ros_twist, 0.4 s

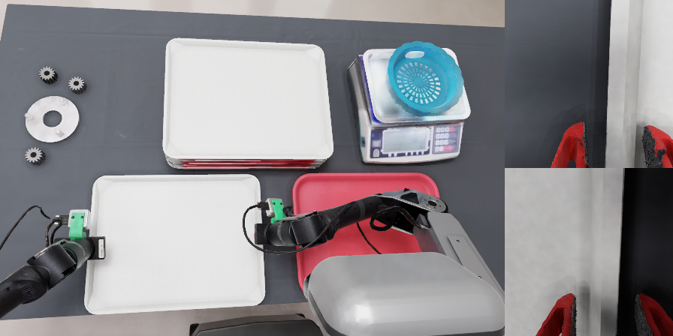R 267 49 29, 8 27 -96, -2 -96 -27, 24. L 276 485 28, 28 0 -96, -2 -100 0, 24. Camera 183 206 1010, 27 -14 -95, -7 -99 13

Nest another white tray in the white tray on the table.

right_twist: {linear: {x: 0.002, y: -0.002, z: 0.028}, angular: {x: 0.00, y: 0.00, z: 0.00}}
right_gripper: {position: 0.025}
left_twist: {linear: {x: 0.003, y: -0.004, z: 0.028}, angular: {x: -0.01, y: 0.00, z: 0.00}}
left_gripper: {position: 0.025}
